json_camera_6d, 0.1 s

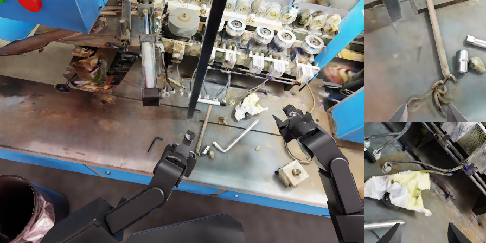R 343 -26 683, -21 -55 81, 79 -59 -19, 38. L 10 101 668, 27 -20 94, 88 45 -15, 33. Camera 766, 9 -44 -89
{"right": {"position": [0.343, -0.026, 0.683], "rotation": [-0.582, -0.596, -0.553, 0.785, -0.588, -0.192], "gripper": 0.038}, "left": {"position": [0.010, 0.101, 0.668], "rotation": [0.396, -0.868, -0.301, 0.878, 0.453, -0.151], "gripper": 0.033}}

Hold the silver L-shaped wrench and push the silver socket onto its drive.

{"right": {"position": [0.333, -0.010, 0.685], "rotation": [-0.504, -0.654, -0.564, 0.831, -0.546, -0.108], "gripper": 0.039}, "left": {"position": [0.033, 0.102, 0.689], "rotation": [0.455, -0.859, -0.234, 0.856, 0.494, -0.151], "gripper": 0.034}}
